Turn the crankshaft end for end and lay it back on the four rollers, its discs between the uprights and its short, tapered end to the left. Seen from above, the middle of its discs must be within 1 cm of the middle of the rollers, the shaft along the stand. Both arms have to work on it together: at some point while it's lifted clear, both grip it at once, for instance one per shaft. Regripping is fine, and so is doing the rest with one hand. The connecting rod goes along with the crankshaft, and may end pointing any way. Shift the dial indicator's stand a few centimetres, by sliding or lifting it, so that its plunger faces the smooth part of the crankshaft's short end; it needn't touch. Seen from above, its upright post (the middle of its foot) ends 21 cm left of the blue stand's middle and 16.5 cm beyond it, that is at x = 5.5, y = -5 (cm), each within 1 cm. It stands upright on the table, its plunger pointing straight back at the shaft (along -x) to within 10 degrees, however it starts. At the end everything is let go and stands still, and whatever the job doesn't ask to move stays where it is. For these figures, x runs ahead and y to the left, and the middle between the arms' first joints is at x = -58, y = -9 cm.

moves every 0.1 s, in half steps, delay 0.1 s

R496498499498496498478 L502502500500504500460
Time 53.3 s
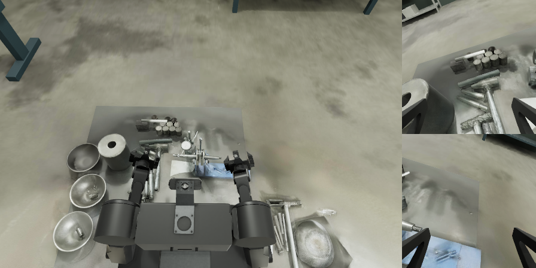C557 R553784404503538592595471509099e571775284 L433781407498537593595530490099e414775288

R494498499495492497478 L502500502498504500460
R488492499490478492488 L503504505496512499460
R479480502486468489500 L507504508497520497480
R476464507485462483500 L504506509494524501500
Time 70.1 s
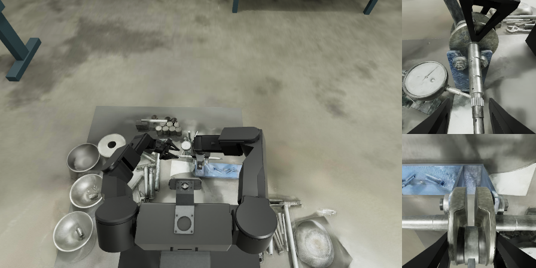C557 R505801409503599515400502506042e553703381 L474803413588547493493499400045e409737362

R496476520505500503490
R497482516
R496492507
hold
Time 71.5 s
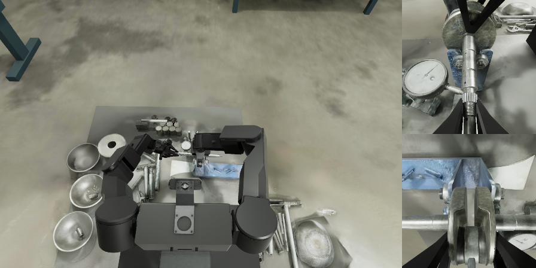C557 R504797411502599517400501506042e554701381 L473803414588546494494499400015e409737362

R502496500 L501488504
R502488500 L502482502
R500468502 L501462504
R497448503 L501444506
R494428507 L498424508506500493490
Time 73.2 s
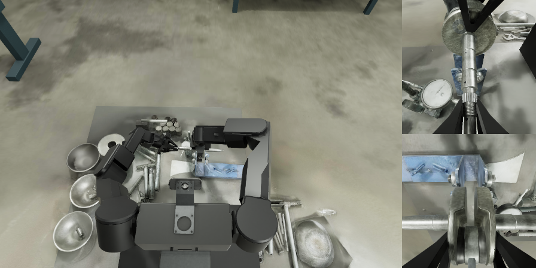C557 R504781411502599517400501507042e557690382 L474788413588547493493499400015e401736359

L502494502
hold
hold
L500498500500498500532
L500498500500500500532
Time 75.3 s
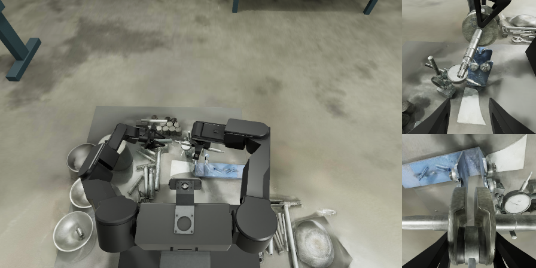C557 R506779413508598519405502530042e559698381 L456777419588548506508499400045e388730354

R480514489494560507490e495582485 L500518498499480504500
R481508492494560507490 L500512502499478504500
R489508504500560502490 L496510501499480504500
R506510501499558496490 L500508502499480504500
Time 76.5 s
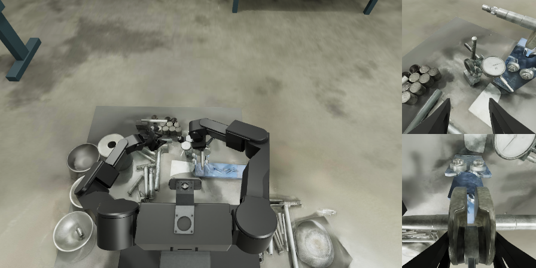C557 R506782413520598500505499600042e560703380 L454783427568556547557499418045e384741340

R491500486497554503490 L512506501498484502500
R494512482497556505490e502498500 L519502498500488500500
R493520474495554505490e496494501 L517502498500490500500
R499514477497548497490 L513504495
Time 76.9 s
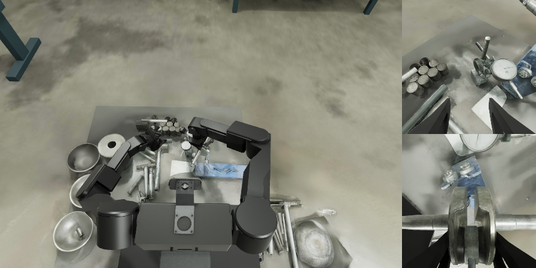C557 R505781413516598493548498588042e561704380 L454784429560557555568499427045e385744338

R492502490498552500490 L513504495500498500500
R486502489497554503490 L511502496
R482514478495554505490e489504502 L512502492
R480522471493552505490e485504503 L510502494
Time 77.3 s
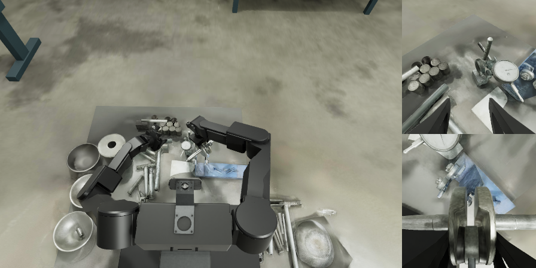C557 R507782414513599489580497559042e561704380 L454784429559558557570499428045e386745337

R483516474496548499490 L510504494
R482506488500548502490 L507504495
R481508484497546505490 L507502497
R478516477495540505490e485512501
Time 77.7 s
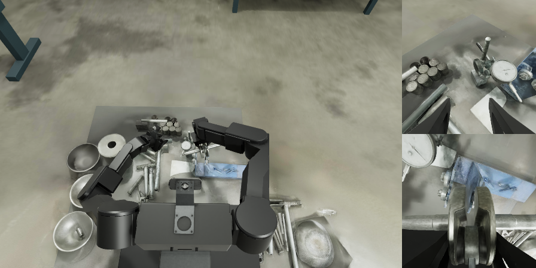C557 R507783414508599486597496523042e560705380 L455785429559558556569499428045e386745337

R476518476493534505490e484510501
R481512482496524501490
R483506494500520502490
R488508489495514503490
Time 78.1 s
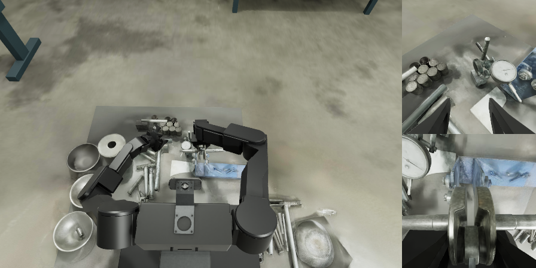C557 R506784412503599484600497500042e558707380 L455785429559558556569499428045e386746337

R487514483495508503490
R485520483495504503490
R483522482495500505490e489504502
R485522483495498503490e487502501
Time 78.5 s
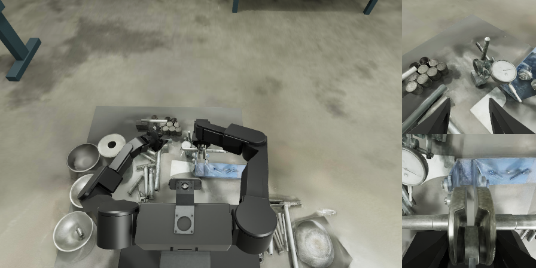C557 R506784413502599485600497493042e559708379 L455785429559558556569499428045e386746337

R493518486496496499490
R492506498
R491504494
R489504494
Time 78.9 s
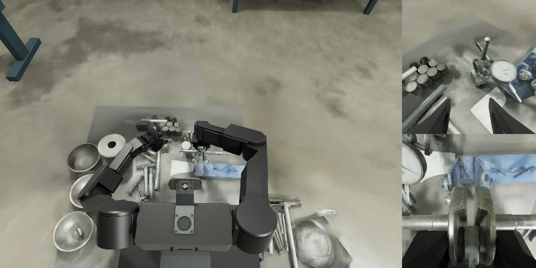C557 R506787411501599483600498492042e558708380 L455785429559558556569499428045e386746337

R489504494
R490504492
R488504491
R490504492
R491504494
R493504492
R499506496
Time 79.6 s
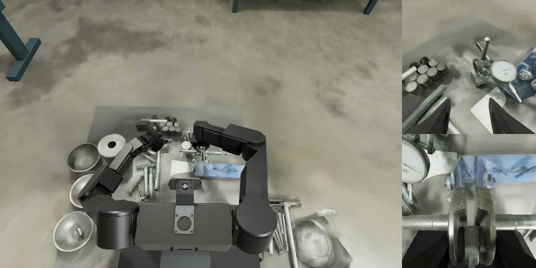C557 R504787411500599483600499493042e557708380 L455785429559558556569499428045e386746337

R501504496
hold
hold
hold
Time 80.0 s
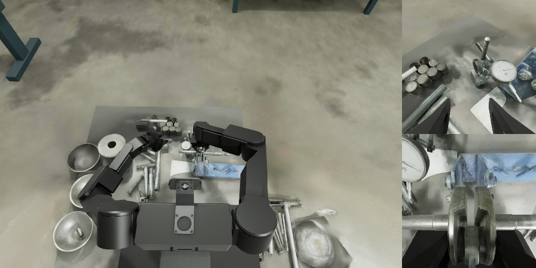C557 R504788410500598482600499493042e558708379 L455785429559558556569499428045e386746337

R505496497
R507490495
R516482491 L506502501
R521474486 L513502505
R534474483 L530508513
R541476482 L543512520500498500500
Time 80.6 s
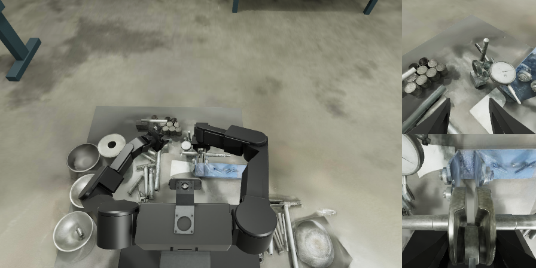C557 R506787407500598481600498493042e561708379 L457785429559557557569500428045e388746338

R543480481 L556516526
R542482476 L561516532498498502500
R536484475 L560518535
R532486476 L562518536500496502500
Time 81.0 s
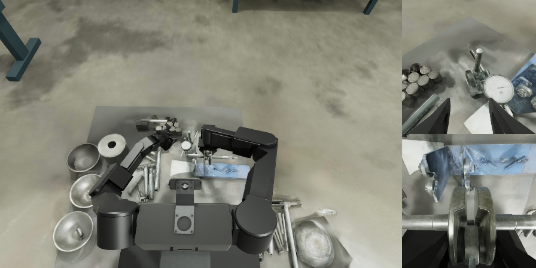C557 R515785403501598482600498493042e570707377 L469788433559558557570499428045e397750343

R520490482 L558520535
R513492486 L558522533498496502500
R506494491 L546524534
R501494494 L536524534
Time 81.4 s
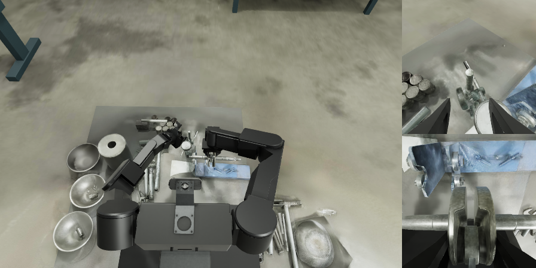C557 R519784401501598482600498493042e574707375 L480791438557558558571500430045e407751349

R501496496 L513520525
R503496497 L503520523
R503496497 L504520521
R503496497 L511518523
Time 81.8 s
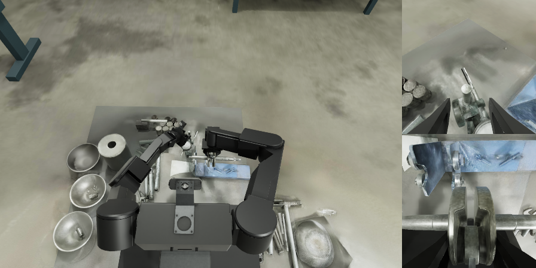C557 R518784401500598482600499494042e575707375 L486794442557558558572499430045e413751353

R503496497 L507510516
L501508515
L499510516
L502510517
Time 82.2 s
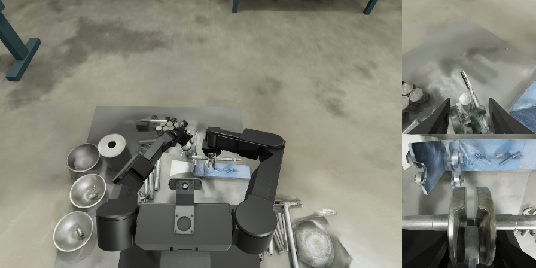C557 R519784400500598482600499494042e575706375 L488797445557558558572499430045e418750356

L505508515
L503508515
L499508514
L497504512
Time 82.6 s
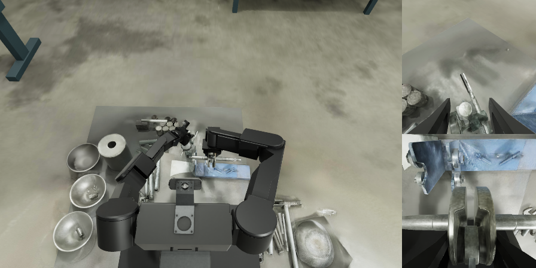C557 R519784400500598482600499494042e575706375 L490799446557558558572499430045e420749358

L496500509
L494498507
L494498507
L494498507
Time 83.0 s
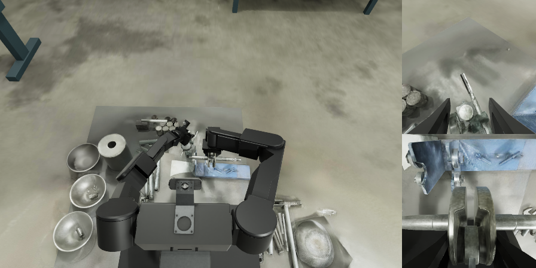C557 R519784400500598482600499494042e575706375 L490800447557559558572499431045e421748358

L494498507
L497498505
hold
hold
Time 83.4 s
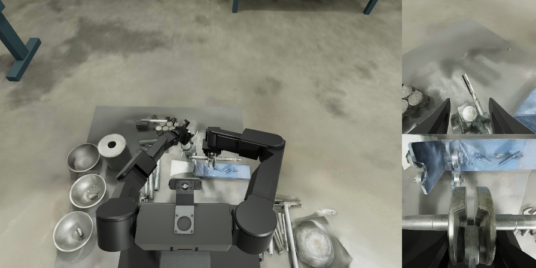C557 R519784400500598482600499494042e575706375 L490799447556559558572500431045e421748359

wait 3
L500498500500500500460
L500500500500500500460
L500498500500500500470
L500500500500500500489
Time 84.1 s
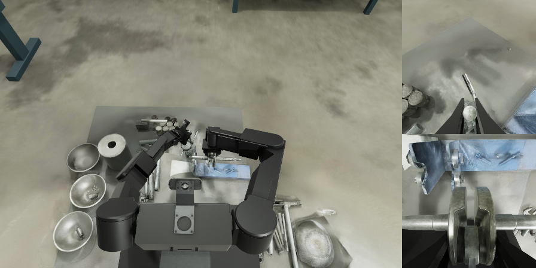C557 R519784400500598482600499494042e575706375 L490800447556559558572500431012e421748359

L500500500500500500489
L500498500500500500489
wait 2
L502496502
L503492505
L507482508
L512474513
L511472515
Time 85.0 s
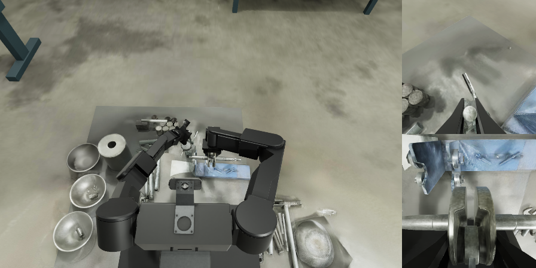C557 R519784400500598482600499494042e575706375 L490800447555560557572500430012e421748359

L513470515
L514470513
L512470513505500495490
L514470513505500495490
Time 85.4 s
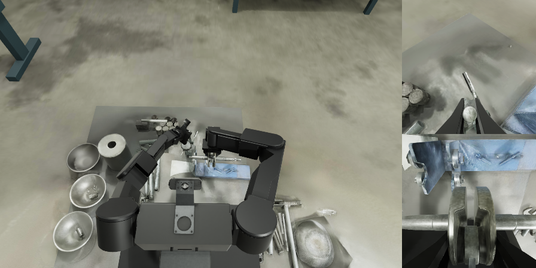C557 R519784400500598482600499494042e575706375 L490800448555562557572500430012e422747360

L512470513505500495490
L512470513505500495490
L512470513505500495490
L512472511505500495490
L512472511505500495490
L512472511503502495490
L512474509503502495490
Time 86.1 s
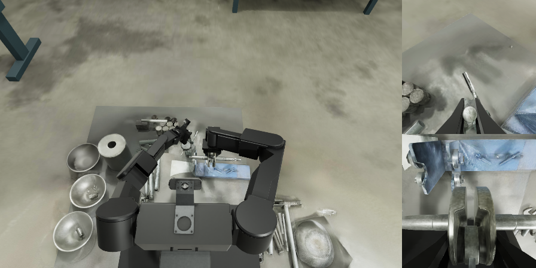C557 R519784400500598482600499494042e575706375 L490800448554562557572500431012e422747360

L510474510
L508476510
L505482507
L505486503
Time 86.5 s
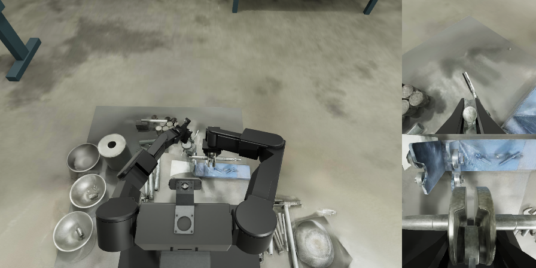C557 R519784400500598482600499494042e575706375 L491798449555561557572500431012e422747360

L506490501
L504496501
hold
hold
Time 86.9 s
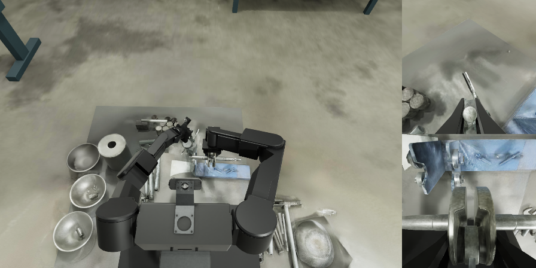C557 R519784400500598482600499494042e575706375 L491796449556560557572500430012e422747360

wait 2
L496502501500496500490
L493502503500492502490
L489504502500484502490
L490508500500480500490
L491514494500478498490
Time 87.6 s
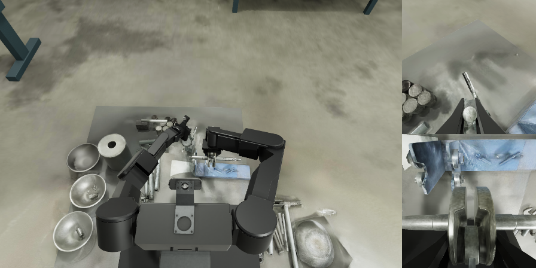C557 R519784400500598482600499494042e575706375 L489795452550559563579500438012e423747360

L492522488498476500490
L493524486498478502490
L492520488498482502490
L498512489500490502490
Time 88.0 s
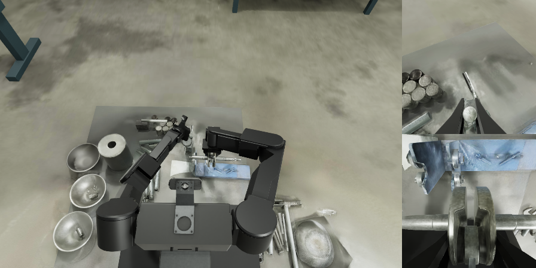C557 R519784400500598482600499494042e575706375 L485796453538559571588499453012e424751357

L500508492502494502490
L502510490500494502490
L504516489
L505524485
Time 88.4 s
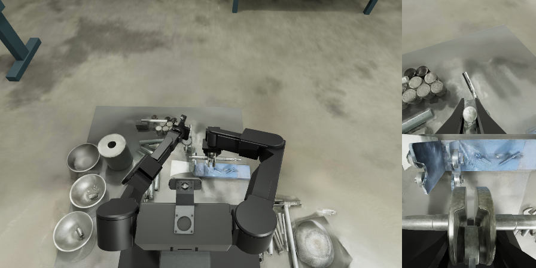C557 R519784400500598482600499494042e575706375 L484796454533559574592499460012e426752356

L503528484
L501532486
L497532485
L495530485497502505490
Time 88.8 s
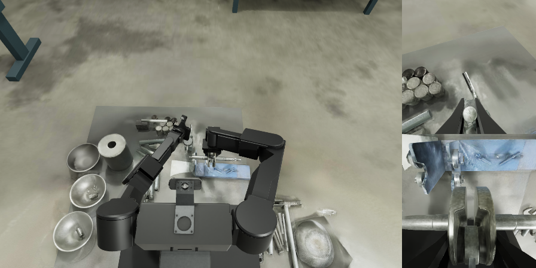C557 R519784400500598482600499494042e575706375 L485796454534558574592498460012e427753356

L497526487
L497524487
L494524489
L497522487
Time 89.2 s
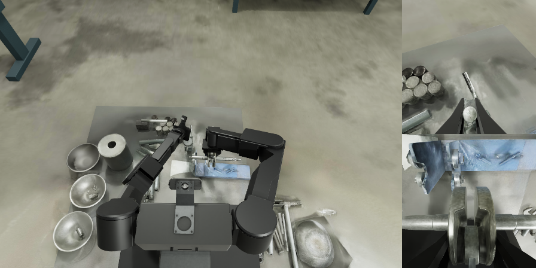C557 R519784400500598482600499494042e575706375 L485797454534559574591499459012e427753356

L498520489
L498514491
L499508496
hold
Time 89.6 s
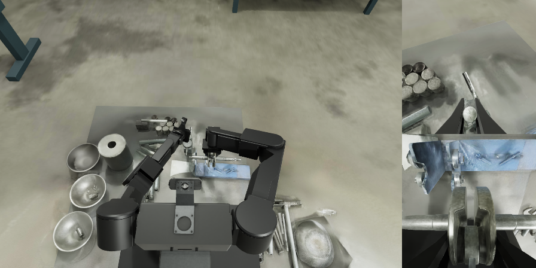C557 R519784400500598482600499494042e575706375 L485799453533560573591499459012e427753355

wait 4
L498500500502500500539
L498500500500500500539
L493512496496498501533
L481548484489496504512
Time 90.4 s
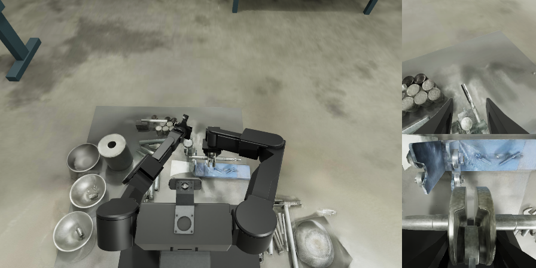C557 R519784400500598482600499494042e575706375 L488792455536554576590500457043e427753356

L482558478489496504500
L486548481491498502500
L492528488493498503500
L496506499
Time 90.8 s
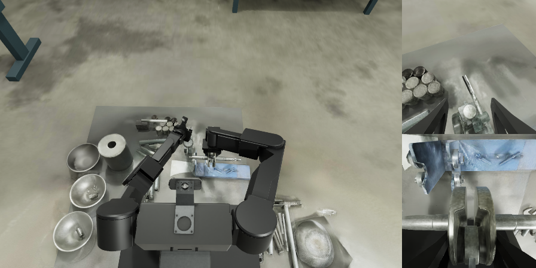C557 R519784400500598482600499494042e575706375 L486798453534558574591500459049e427753355

hold
L496488491
L490480479
L484464460502504498500
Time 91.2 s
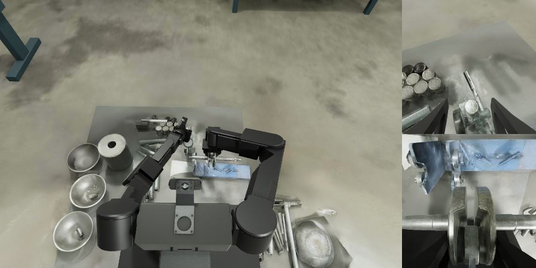C557 R519784400500598482600499494042e575706375 L485799453532560573591500460049e427754355

L468458448
L475468466
L466468478505508497500
L453468480505516497500
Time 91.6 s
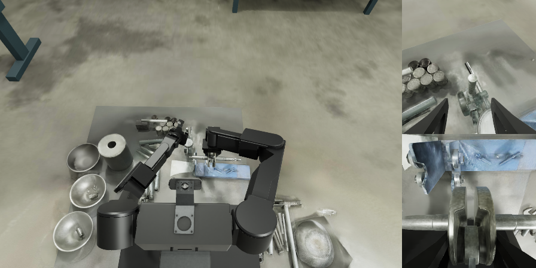C557 R519784400500598482600499494042e575706375 L481793444535560572590500457049e417757348

L434474482504512499500
R495500503 L419484487502510502500
R490502506 L434482482500518500500
R490502510 L438480485502518500500
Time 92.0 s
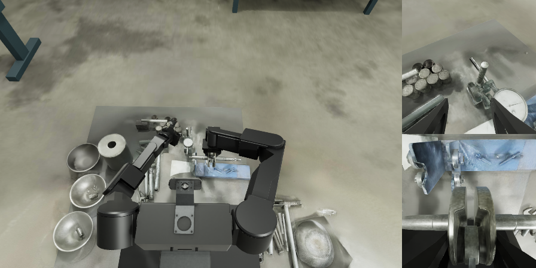C557 R519784400500598482600499494042e575706375 L471789441544558568584500446049e405754344

R475504521 L424480490502514500500
R459504530 L425478488502516498500
R443504539 L438482495502512500500
R444504539 L453486502
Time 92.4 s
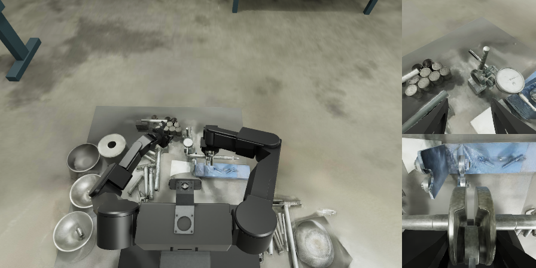C557 R514784403500598482600499493042e571707376 L460787436553558562576499435050e395749341

R462506535 L478484507502502500500
R477508530 L492484507
R484512525 L490486510
R482512525 L490490508
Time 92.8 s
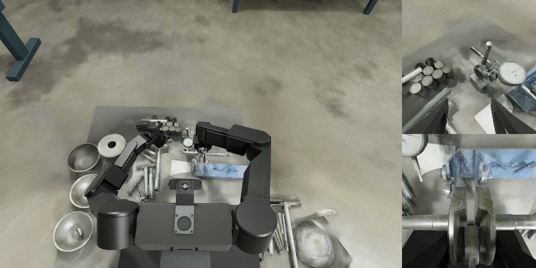C557 R507785408499598482600500494042e562707379 L457786436555558560574499433050e391747341

R479510520 L490492508
R485506511 L492492507
R492512507 L495496503
R499516504e485498503
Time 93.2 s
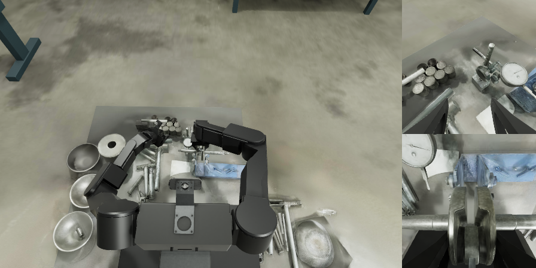C557 R504786411499598482600500494042e558707380 L456785437554557561575500434050e391747341

R501520504e483500502
R500518500
R495514503
R494514501
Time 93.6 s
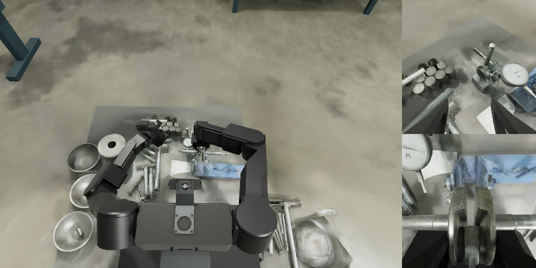C557 R505788411499598482600499493042e557707380 L455785437554558561575500434050e391747341

R494514499
R495514497
R495514495
R493514494
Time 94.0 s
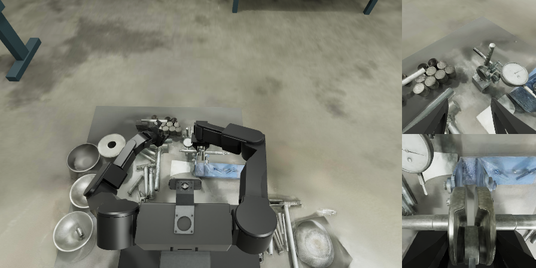C557 R505788412499599483600499493042e557707380 L455785437554558561575500434050e391747341

R493514494
R495512495
R499508496
R502504498
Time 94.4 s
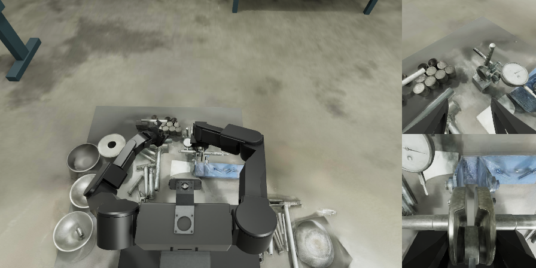C557 R503789411500598482600499494042e556708380 L455785437554557561575500434050e391747341

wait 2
R503502503
R505504503
R505506503
R504510501
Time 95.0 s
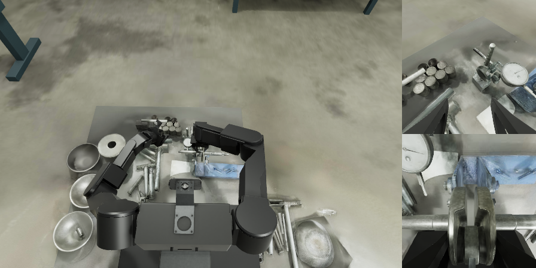C557 R504790412500598482600499493042e555708380 L455785437554557561575500434050e391747341

R504512501
R502514498
R500518498
R498522500
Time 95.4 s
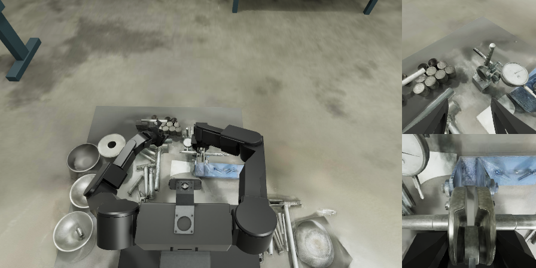C557 R504792412500598482600499493042e555710380 L455785437554557561575500434050e391747341

R498530500
R498532498
R498522498
R500520498
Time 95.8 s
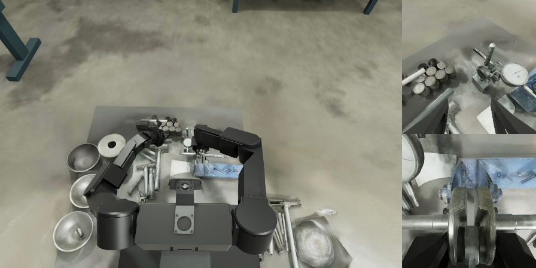C557 R504797412500598482600499493042e554713379 L455785437554557561575500434050e391747341

R498516502
R496518501
R497516497
R498516498
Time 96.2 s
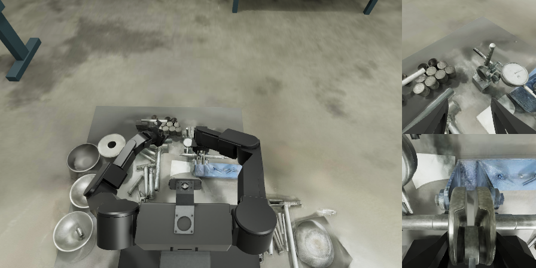C557 R505800412500598482600499493042e553715379 L455785437554557561575500434050e391747341

R498516500
R496516499
R498512498
R498510498
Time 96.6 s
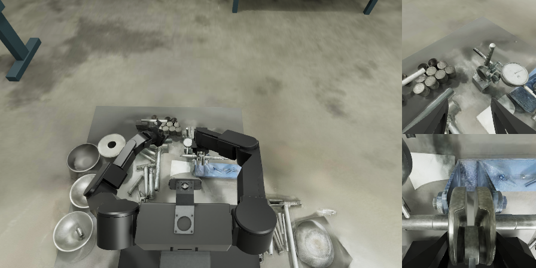C557 R505802412500598482600499493042e552716378 L455785437554557561575500434050e391747341

R498510498
R498510498
R497510497
R497510497
R498510498
R498510498
R498510498
R497510497
R498510498
R498510498
R497508497
R498508498
R498510498500500498533
R498510498500500498533
R497510495500498498530
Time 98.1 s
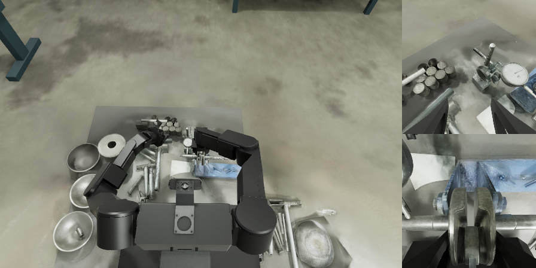C557 R504802413499598483600500493054e552716378 L455785437554557561575500434050e391747341

R507516485497500497510
R515518487
R513516488
R511514488
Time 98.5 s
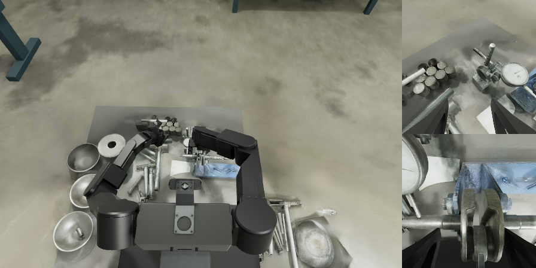C557 R502801413499599484600500494073e551715379 L455785437554557561575500434050e391747341

R508512490
R508508493
R505504497
hold
